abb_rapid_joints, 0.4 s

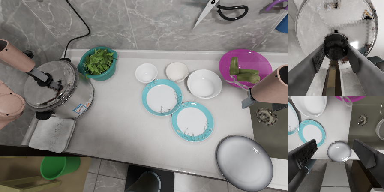R joints -43 60 80 -101 46 137 21, 439 -401 228, 4 2 -100, 2 -100 -2, 82. L joints 19 97 55 80 52 -133 -119, 474 419 258, 0 0 -100, -24 -97 0, 46. Camera 244 -120 684, 38 19 -91, 15 -98 -14
T_ROB_R: MoveAbsJ [-42.8,60.0,80.0,-100.9,46.0,137.1,21.2], vmax, fine, tool0;
T_ROB_R: g_MoveTo 81.6;
T_ROB_L: MoveAbsJ [19.1,97.3,54.9,79.6,51.5,-132.8,-119.2], vmax, fine, tool0;
T_ROB_L: g_MoveTo 45.6;

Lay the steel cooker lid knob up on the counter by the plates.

T_ROB_L: MoveAbsJ [16.5,97.0,55.7,78.9,52.9,-134.9,-118.5], vmax, fine, tool0;
T_ROB_L: g_MoveTo 37.5;
